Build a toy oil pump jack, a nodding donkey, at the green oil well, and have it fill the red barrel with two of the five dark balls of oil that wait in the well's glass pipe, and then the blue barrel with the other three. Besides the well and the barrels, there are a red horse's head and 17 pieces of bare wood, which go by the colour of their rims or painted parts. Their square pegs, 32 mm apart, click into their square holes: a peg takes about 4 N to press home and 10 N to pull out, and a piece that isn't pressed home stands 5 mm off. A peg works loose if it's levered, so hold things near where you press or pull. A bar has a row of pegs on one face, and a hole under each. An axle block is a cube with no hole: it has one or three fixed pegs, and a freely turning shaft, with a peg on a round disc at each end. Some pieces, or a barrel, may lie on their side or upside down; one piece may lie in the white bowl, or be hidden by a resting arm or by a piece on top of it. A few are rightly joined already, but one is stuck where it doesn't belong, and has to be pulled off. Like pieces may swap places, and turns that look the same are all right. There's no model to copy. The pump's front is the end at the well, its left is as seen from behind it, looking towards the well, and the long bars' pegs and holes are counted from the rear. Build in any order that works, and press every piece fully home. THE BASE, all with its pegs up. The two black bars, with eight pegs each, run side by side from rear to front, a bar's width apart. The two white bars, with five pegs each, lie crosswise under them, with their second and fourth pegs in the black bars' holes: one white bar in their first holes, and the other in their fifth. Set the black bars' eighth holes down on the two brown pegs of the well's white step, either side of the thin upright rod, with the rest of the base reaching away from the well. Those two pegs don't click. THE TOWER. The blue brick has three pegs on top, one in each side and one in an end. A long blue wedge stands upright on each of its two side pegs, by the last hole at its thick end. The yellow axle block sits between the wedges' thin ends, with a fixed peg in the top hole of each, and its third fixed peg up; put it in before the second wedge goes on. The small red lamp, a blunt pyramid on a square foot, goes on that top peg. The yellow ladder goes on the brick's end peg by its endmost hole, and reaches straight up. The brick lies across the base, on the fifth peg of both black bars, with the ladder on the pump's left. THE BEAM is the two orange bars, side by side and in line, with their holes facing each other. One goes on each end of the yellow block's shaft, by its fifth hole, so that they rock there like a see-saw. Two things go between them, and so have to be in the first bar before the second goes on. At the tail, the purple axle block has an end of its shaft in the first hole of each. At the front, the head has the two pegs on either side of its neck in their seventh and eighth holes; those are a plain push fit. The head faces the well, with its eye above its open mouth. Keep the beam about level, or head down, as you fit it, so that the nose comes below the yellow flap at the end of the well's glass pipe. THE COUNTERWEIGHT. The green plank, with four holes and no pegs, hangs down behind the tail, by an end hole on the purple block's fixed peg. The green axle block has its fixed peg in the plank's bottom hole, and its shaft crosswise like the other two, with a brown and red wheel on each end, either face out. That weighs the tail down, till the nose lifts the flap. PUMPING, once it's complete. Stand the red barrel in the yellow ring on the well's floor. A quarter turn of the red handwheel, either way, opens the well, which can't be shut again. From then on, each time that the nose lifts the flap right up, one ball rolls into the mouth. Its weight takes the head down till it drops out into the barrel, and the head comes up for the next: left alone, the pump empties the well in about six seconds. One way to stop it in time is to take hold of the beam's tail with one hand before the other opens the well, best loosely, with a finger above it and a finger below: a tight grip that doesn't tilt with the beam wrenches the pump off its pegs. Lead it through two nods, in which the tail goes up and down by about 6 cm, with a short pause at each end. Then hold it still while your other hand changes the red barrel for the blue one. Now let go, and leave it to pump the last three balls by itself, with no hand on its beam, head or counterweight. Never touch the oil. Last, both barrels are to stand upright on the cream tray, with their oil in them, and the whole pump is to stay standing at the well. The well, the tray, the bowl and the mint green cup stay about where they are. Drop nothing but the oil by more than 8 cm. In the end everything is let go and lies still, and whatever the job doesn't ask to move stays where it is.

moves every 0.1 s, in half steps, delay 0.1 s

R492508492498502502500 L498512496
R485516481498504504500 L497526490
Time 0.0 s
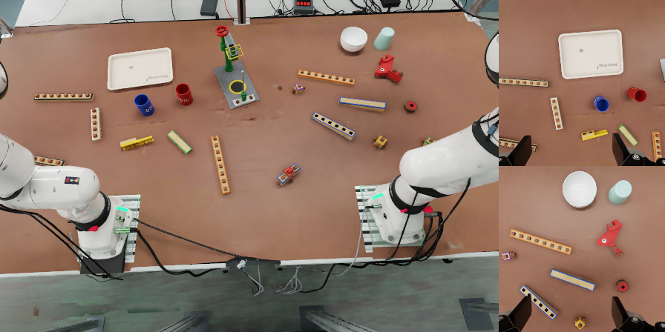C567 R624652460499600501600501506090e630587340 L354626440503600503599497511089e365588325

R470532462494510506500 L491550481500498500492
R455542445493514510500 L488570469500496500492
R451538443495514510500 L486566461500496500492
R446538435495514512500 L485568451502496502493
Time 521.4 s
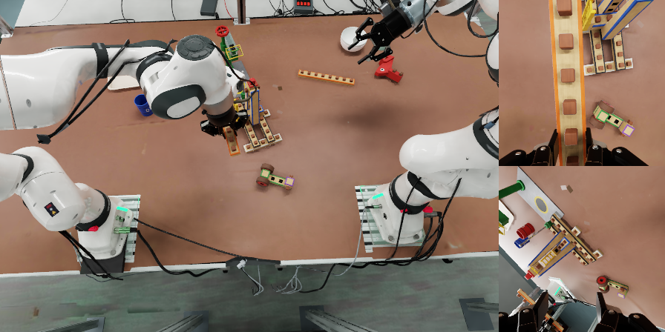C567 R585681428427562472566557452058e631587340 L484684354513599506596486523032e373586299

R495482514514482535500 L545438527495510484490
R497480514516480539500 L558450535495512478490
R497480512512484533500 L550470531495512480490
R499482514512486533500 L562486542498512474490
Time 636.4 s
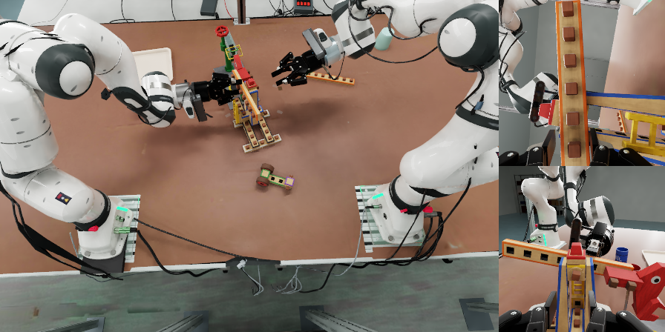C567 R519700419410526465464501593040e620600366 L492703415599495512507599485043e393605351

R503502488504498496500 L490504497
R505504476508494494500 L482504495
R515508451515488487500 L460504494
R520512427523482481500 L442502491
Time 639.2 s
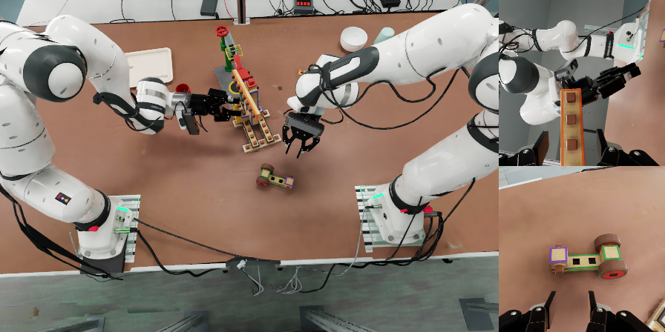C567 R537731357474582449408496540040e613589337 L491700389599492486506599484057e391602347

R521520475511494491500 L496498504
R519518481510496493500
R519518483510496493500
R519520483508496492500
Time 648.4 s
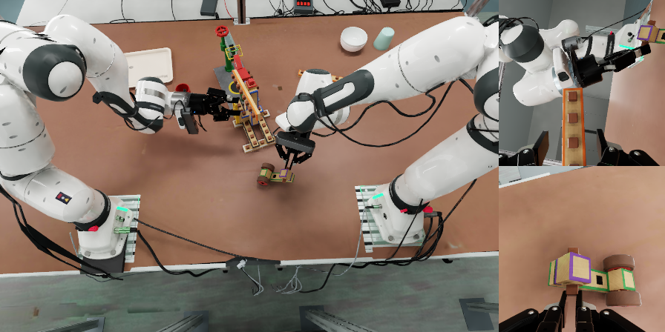C567 R532732346484587453406500533013e611588333 L490700389599491486506598483057e390602348

R443452523
R441452523
R441452523
R449446519
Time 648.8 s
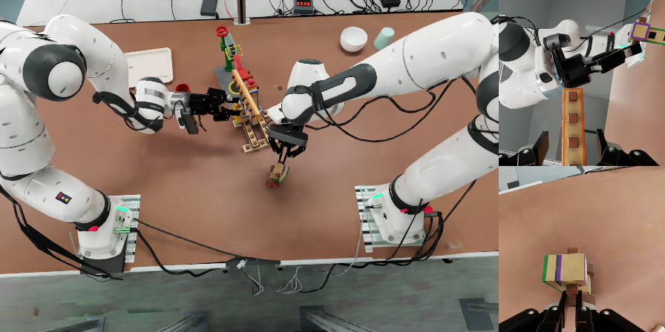C567 R525725349484587454406501533013e612588332 L490700389599491486506598483057e390602348

R455440515
R463436514
R469432514
R477440515
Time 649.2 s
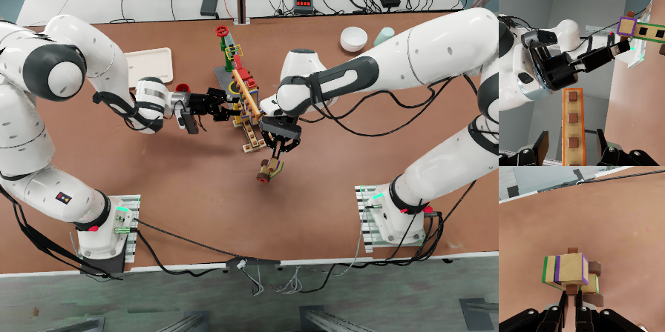C567 R520717350484587453406501533013e612588331 L490700389599491486506598483057e390602348

R481450515
R487468515
R491484516
R493492516
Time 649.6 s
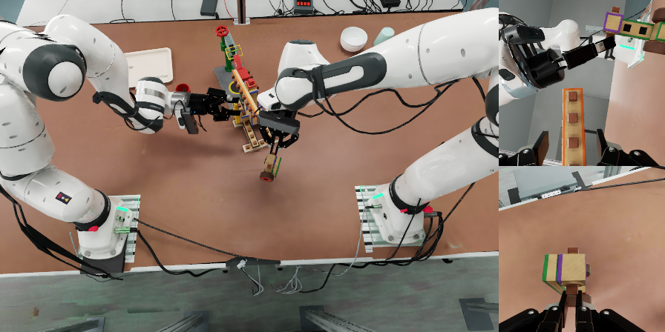C567 R518710350484587453406501533013e614587328 L490700389599491486506598483057e390602348

R493496516
R493496514
R493496514
R491496514
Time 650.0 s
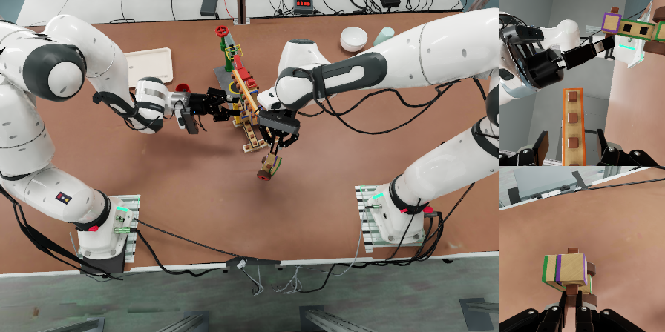C567 R518710350484587454406500533013e614587328 L490700389599491486506598483057e390602348

R493498512
R494500508
R496502502
R496504500
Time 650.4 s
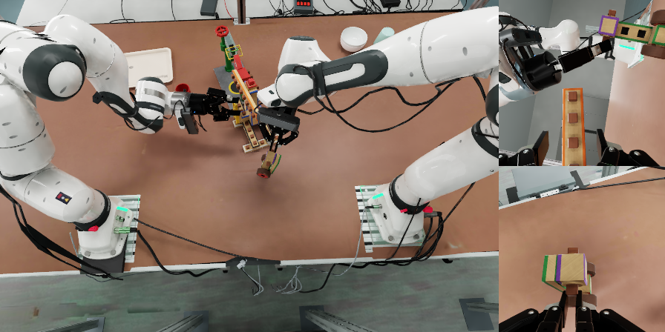C567 R517709352484587454406500533013e614587328 L490700389599491486506598483057e390602348

R496506498
R496506498
R496506498
R496504500
R496502500
hold
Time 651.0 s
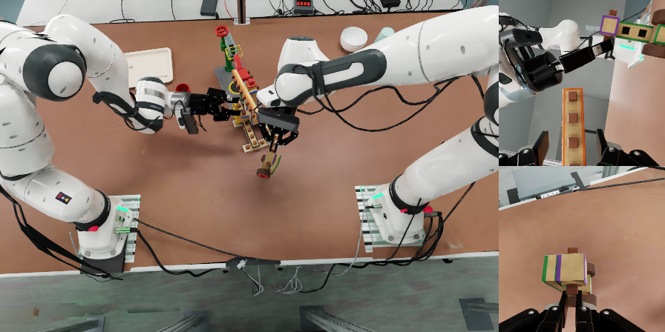C567 R517710352484587453406500533013e614587329 L490700389599491486506598483057e390602348

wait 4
L498500500
L498498500498502500500
hold
L496498500496502500500
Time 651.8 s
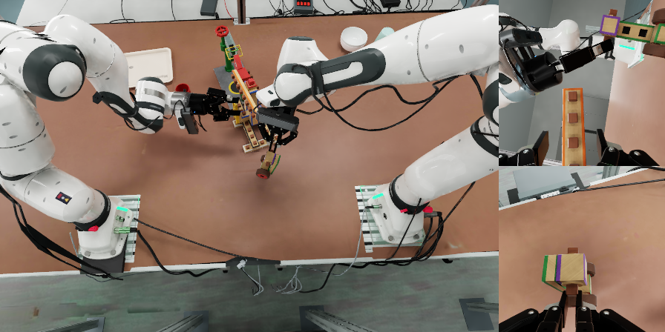C567 R517710352484587453405500533013e613587329 L490700389599491486506598483057e390602348

hold
hold
hold
hold
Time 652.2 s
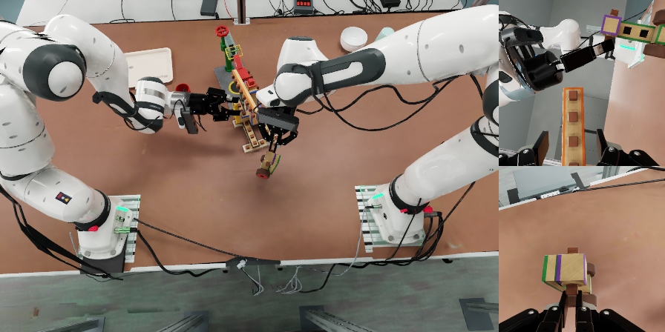C567 R517710352484587453405500533013e613587329 L490700389599491486506598481057e390602348

L498496498
L498496498
L498498498
hold
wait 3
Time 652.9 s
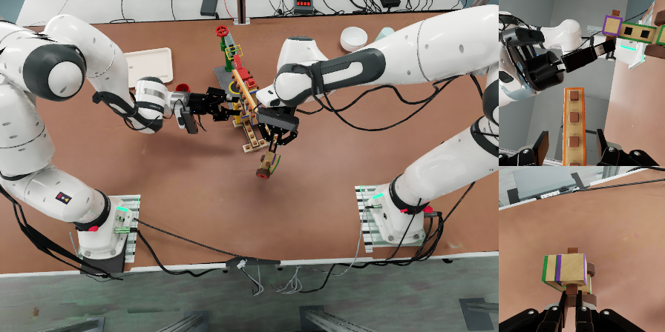C567 R517710352484587453405500533013e613587329 L490699389599491486506598481057e390602348

hold
L506498498
L514498499
L528498496
L543496492
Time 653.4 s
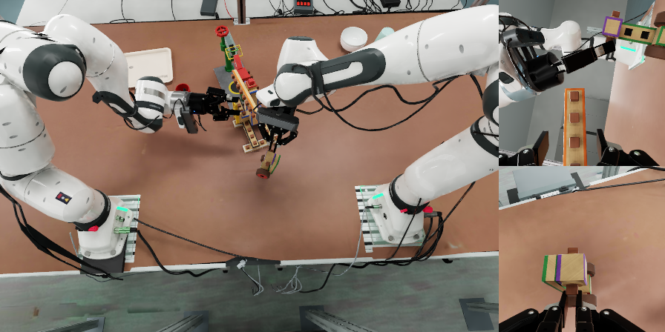C567 R517710352484587453405500533013e613587329 L490699389598491485506598481057e390602348

L555498491
L558502493
L554506499498494504500
L550508505498492502500
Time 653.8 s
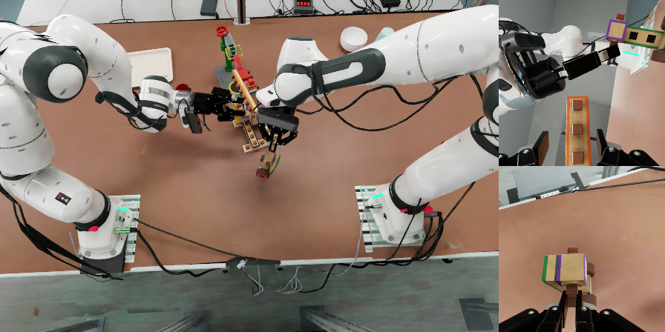C567 R517710352484587453405500533013e613587329 L495697387598490482506598481057e392602347

L542510506498492502500
L538510508498492502500
L535512510498492502500
L535514512498492502500
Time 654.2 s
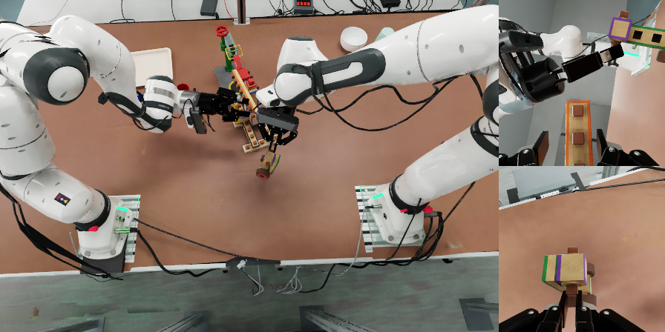C567 R517710352484587453405500533013e613587329 L499696386598491482506598482057e393602346

L535514510498490502500
L533516510496490502500
L529516510496492502500
L525516512498492502500
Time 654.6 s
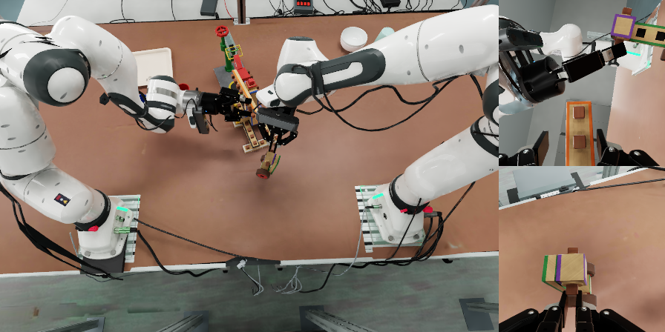C567 R517710352484587453405500533013e613587329 L501696385598491482506598482057e393602346

L521516513498492502500
L519518513498492502500
L519518511498492502500
L519518511498492502500
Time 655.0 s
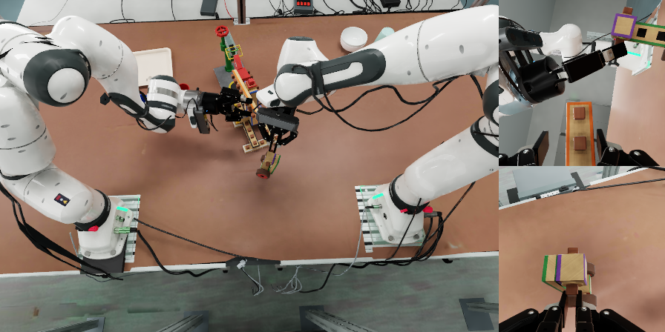C567 R517710352484587453405500533013e613587329 L502696386598491482506598482057e394602346

L518516509498492500500
L514510505
L506506504
hold
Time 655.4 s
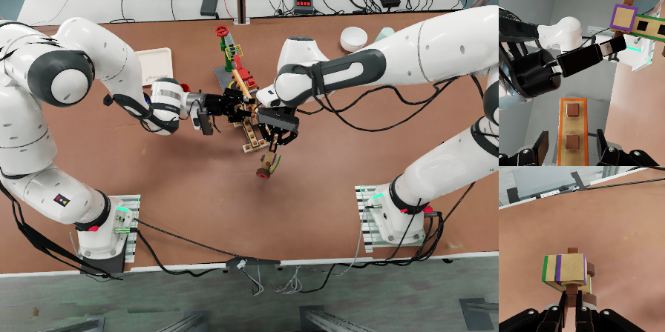C567 R517710352484587453405500533013e614587329 L504698387599491485506598479057e395603347

hold
L496498502
L496498500
L496498500
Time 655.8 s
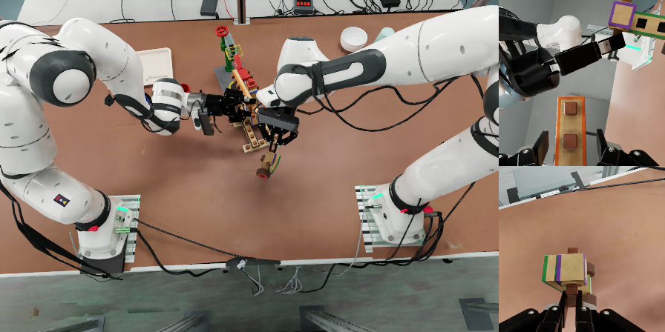C567 R517710352484587453405500533013e614587329 L505698387599491486506598480057e395603347

L496498500
L496498500
L496498500
L496498500
L496498498
L498498498
L498498496500502500460
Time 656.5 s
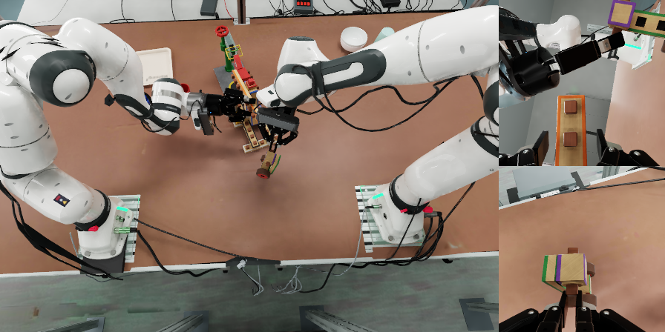C567 R517710352484587453405500533013e614587329 L504698387599491486506598481057e395603347

L498498496500502500460
L498498496500502500460
L498498496500502500460
L498498496500502500468
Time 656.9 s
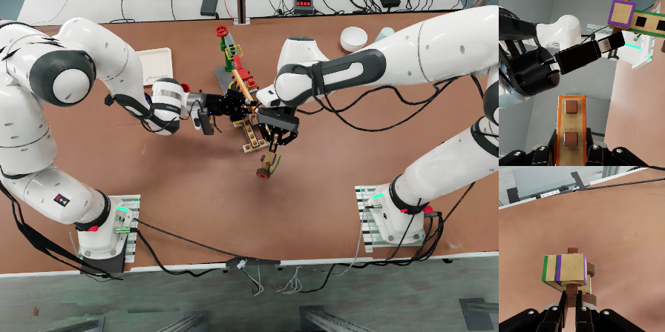C567 R517710352484587453405500533013e614587329 L504698387599491486506598481032e395603347

L498498496500502500468
L498498496500502500468
L498498496
L498498496
L498498496
L498498496
L498498496
L498498496
L498498496
L498498496
L498498496
L498498496
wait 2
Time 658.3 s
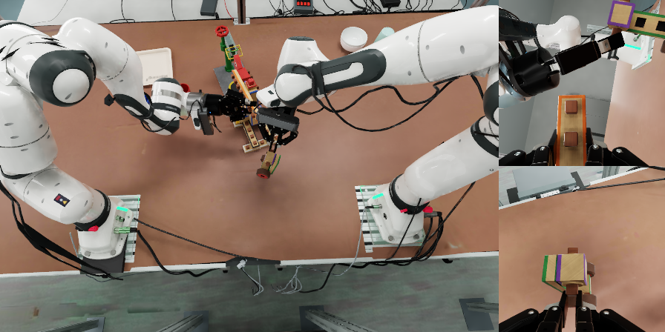C567 R517710352484587453405500533013e614587329 L504698387599491486506598481032e395603347

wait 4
R502490506498506500490
R505478514498510500490
R512452533498522498490
R519426553498534496490
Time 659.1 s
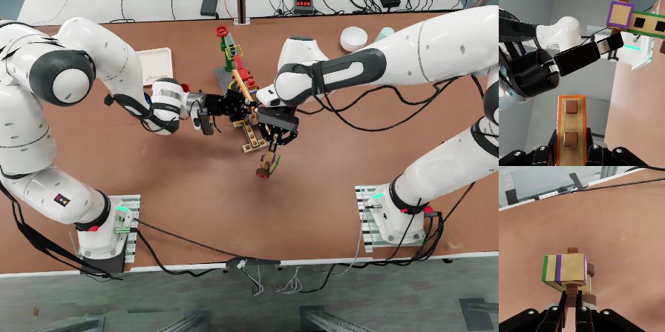C567 R516709352482587453406500535013e614587328 L504698387598491485506598481032e395603347

R528398568496544494490
R534380576494548494490
R535382578492552494490
R535394578490552493490
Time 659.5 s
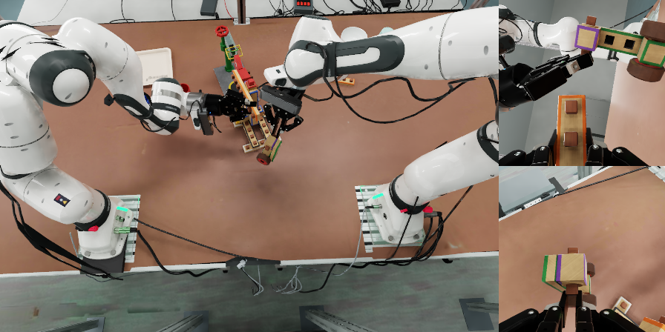C567 R519697362475587456416503554013e618586322 L504698387598491485506598481032e395603347

R534434578488552493490
R532472578486552495490
R530514576484552495490
R528540570482548495490
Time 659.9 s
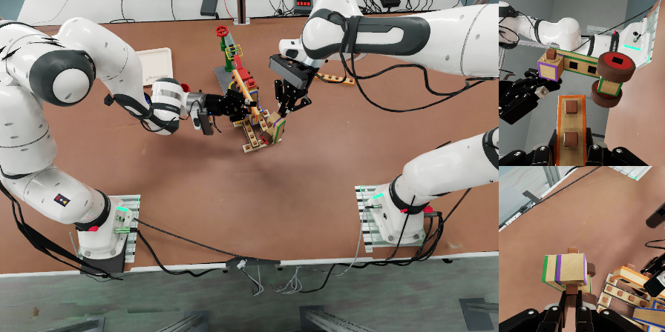C567 R523686373466586461434508574013e622585317 L504698387598491485506598481032e395603347

R523548559486538497490
R515550551488534497490
R507546547488528499490
R503542544488526499490
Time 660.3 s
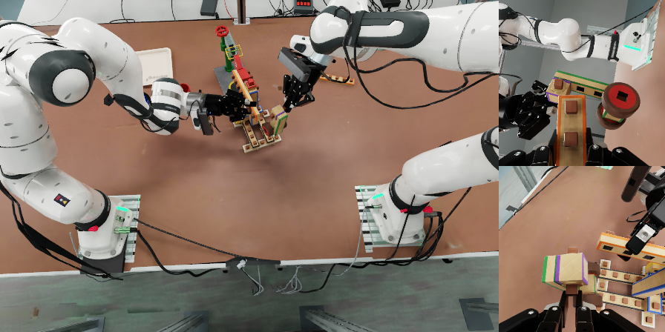C567 R527691380460584464450513585013e622585319 L504698387598491485506598481032e395603347

R504536540490522499490
R502530536492518500490
R498526532492516500490
R494524528492514500490
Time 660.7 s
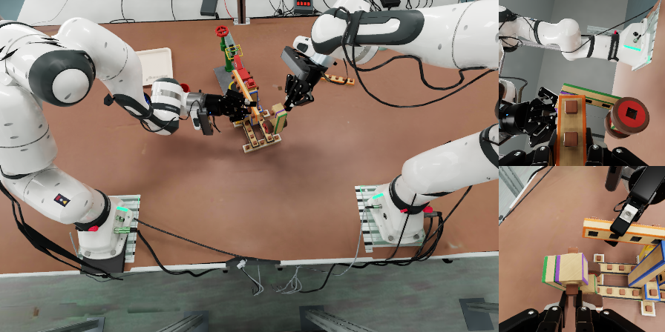C567 R528695384457583465459516590013e621585322 L504698387598491485506598481032e395603347

R492524528492514500490
R492526526494512500490
R491522523494510500490
R489520517494508502490
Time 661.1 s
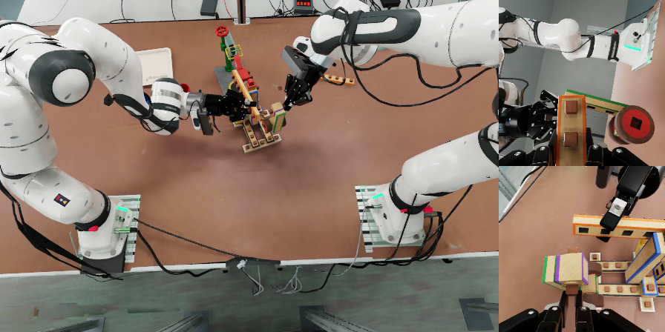C567 R528697386455583466464518591013e621586324 L504698387598491485506598481032e395603347

R489516515496504502490
R491512514
R493512514
R493510514
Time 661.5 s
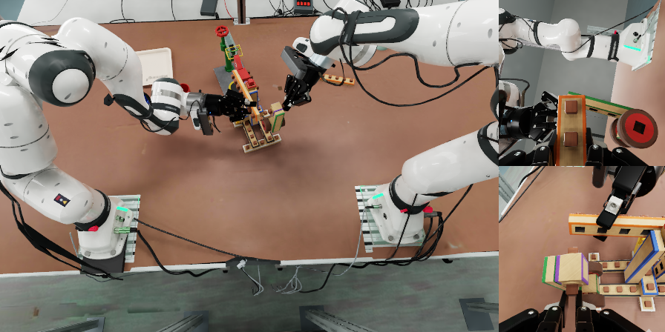C567 R527698387455582466465519592013e620586325 L504698387598491485506598481032e395603347

R493510514
R493510514
R493510514
R493508512
R493502510
R496498506
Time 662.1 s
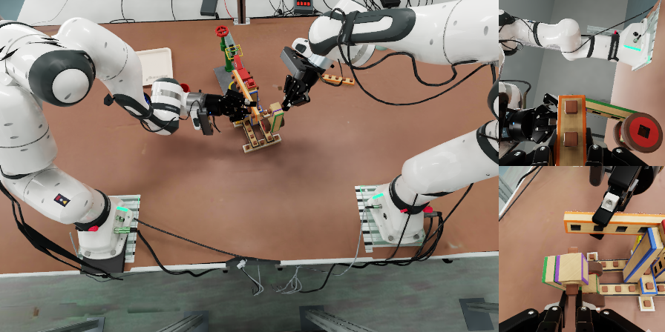C567 R527699388454582466466519592013e620586327 L504698387598491485506598481032e395603347

R498496504
R502496500
R504498496
R504498496
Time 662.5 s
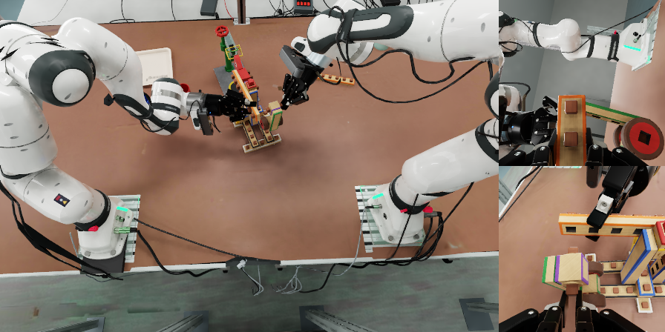C567 R526699389454582466466520592013e619586328 L504698387598491485506598481032e395603347

R504498496
R504498496
R504498496
R504498496
R504498496
R500498492500500498490
R497496490
R491496487500502496490
R487496483
R483494483502504494490
R483494485502504494490
R485494489502504496490
R488494495502504496490
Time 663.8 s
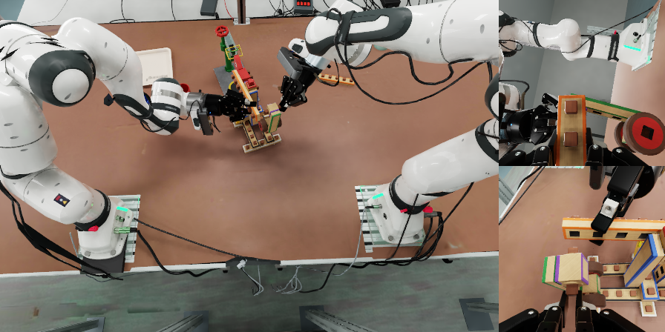C567 R524699387455582465465520592013e619586328 L504698387598491485506598481032e395603347

R492496500504506496490
R494496500504506496490
R494496500504506496490
R494496498502504496490
